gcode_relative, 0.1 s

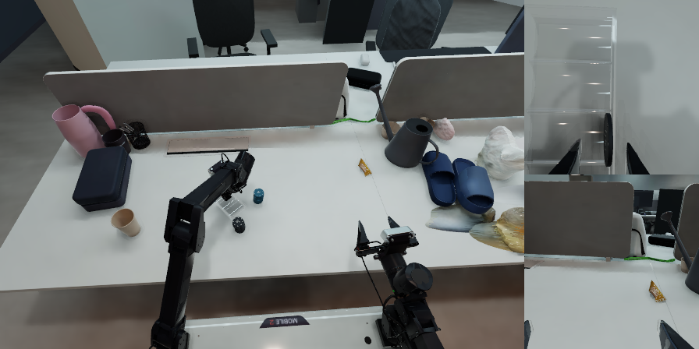R 251 -285 186, 100 9 4, 9 -100 2, 88. L 504 162 43, 41 29 -87, 64 -77 5, 32. Camera -99 54 883, 62 -2 -78, -6 -100 -2

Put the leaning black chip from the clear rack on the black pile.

T2 G91 G1 X-0.1 Y-0.3 Z0.0 A0.0 B0.0 C0.0 S31.4
